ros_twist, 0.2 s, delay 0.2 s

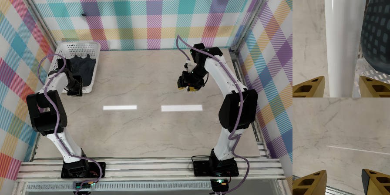R 343 -179 170, -1 33 -94, 0 -94 -33, 39. L 411 369 80, 33 -3 -94, 94 1 33, 39. Camera -172 -2 965, 51 1 -86, -1 -100 -2

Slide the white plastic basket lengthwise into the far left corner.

right_twist: {linear: {x: 0.000, y: 0.000, z: 0.000}, angular: {x: 0.00, y: 0.00, z: 0.00}}
right_gripper: {position: 0.040}
left_twist: {linear: {x: -0.055, y: -0.002, z: 0.164}, angular: {x: 0.02, y: -0.03, z: 0.01}}
left_gripper: {position: 0.040}
